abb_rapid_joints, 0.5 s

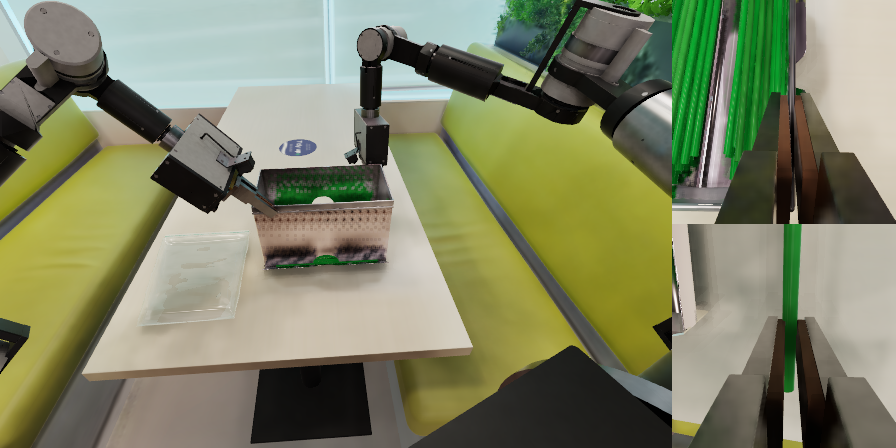R joints 9 69 4 -51 98 105 -40, 665 -369 58, -11 3 -99, 94 -32 -12, 4. L joints -7 112 -38 -42 -98 89 44, 559 -110 155, -26 -62 -74, -92 38 0, 2. Torso joints 447. Base. Head -27 40. Camera 127 -28 469, 70 -33 -64, -44 -90 -1
T_ROB_R: MoveAbsJ [9.2,69.0,3.6,-50.9,97.6,105.4,-39.8], vmax, fine, tool0;
T_ROB_R: g_MoveTo 4.3;
T_ROB_L: MoveAbsJ [-6.8,112.5,-37.9,-41.9,-98.2,88.8,44.1], vmax, fine, tool0;
T_ROB_L: g_MoveTo 1.9;
Set_torso [446.7];
Set_base [0.0,0.0,0.0];
Set_head [-26.5,39.8];

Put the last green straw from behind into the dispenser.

T_ROB_R: MoveAbsJ [13.4,71.2,4.7,-46.1,97.6,109.5,-41.5], vmax, fine, tool0;
T_ROB_R: g_MoveTo 0.0;
T_ROB_L: g_MoveTo 0.0;
Set_head [-26.5,39.7];
